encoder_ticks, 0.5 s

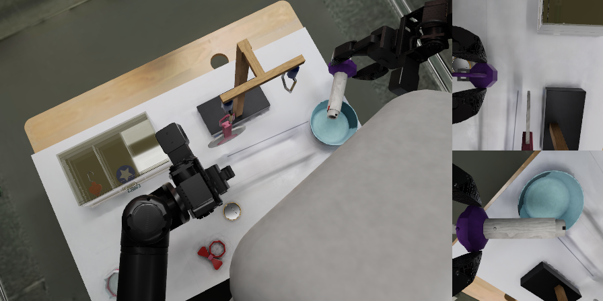R joints -15 -51 28 -63 56 -52 28, 363 -353 90, 20 40 -90, 63 65 42, 66. L joints 4 15 -25 -103 88 57 67, 257 40 95, 12 -21 -97, 4 -98 21, 37. Camera 157 65 1023, 16 -8 -98, -44 -90 0
1882,1466,2368,1334,2688,1461,2372,66,2088,2224,1763,877,3051,2697,2810,37

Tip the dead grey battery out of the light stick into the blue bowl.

2033,1394,2320,1122,2772,1650,2329,25,1920,2166,1658,1144,3051,2673,2877,0
